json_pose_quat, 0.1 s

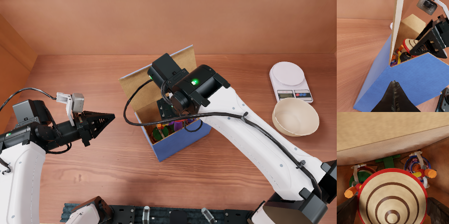R 307 5 247, 33 9 -94, 31 -95 1, 73. L 264 201 279, 51 -82 -26, -67 -57 48, 0. Camera 49 6 752, 44 5 -90, 3 -100 -4
{"right": {"position": [0.307, 0.005, 0.247], "rotation": [0.021, -0.972, -0.155, -0.173], "gripper": 0.073}, "left": {"position": [0.264, 0.201, 0.279], "rotation": [0.422, 0.770, -0.194, 0.437], "gripper": 0.000}}

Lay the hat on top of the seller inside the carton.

{"right": {"position": [0.306, 0.006, 0.244], "rotation": [0.025, -0.973, -0.157, -0.171], "gripper": 0.062}, "left": {"position": [0.263, 0.201, 0.279]}}
